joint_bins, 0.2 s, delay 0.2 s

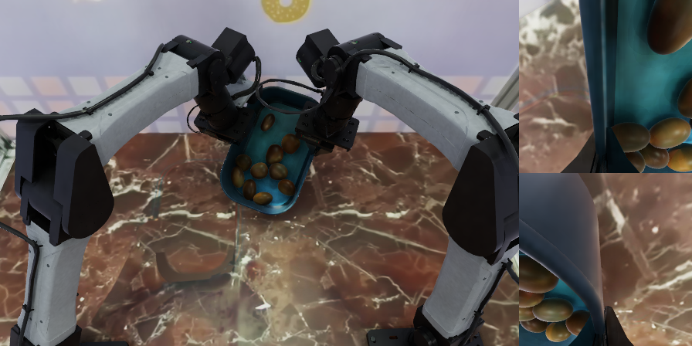R joints 25 107 95 -70 -2 48, 344 -141 140, 12 10 -99, -38 -91 -14, 3. L joints -36 126 118 -67 5 -6, 389 14 121, 15 -23 -96, -51 -85 12, 3. Camera -81 -6 709, 55 -3 -83, -4 -100 1

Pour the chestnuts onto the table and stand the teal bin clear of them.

130 107 98 162 147 118 0 121 115 94 179 112 125 0
